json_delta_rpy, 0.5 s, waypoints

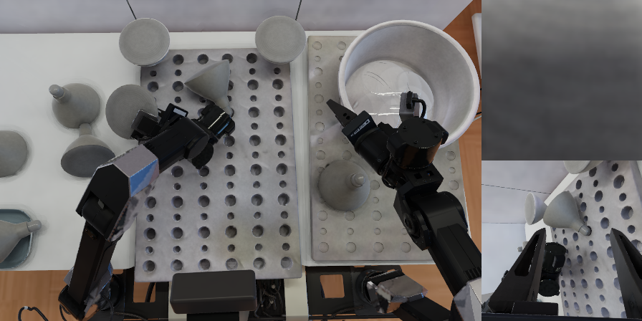R 344 -195 229, 77 46 -45, -19 -51 -84, 56. L 401 191 57, 59 67 -46, 81 -51 30, 31. Camera 126 -9 868, 20 -1 -98, -2 -100 1

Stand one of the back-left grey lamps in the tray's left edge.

{"right": {"position": {"x": 0.1, "y": -0.1, "z": 0.2}, "grip": 0.59}, "left": {"position": {"x": 7.3, "y": -4.3, "z": -12.8}, "rotation": {"roll": 8.4, "pitch": 11.3, "yaw": -5.7}, "grip": 0.00}}
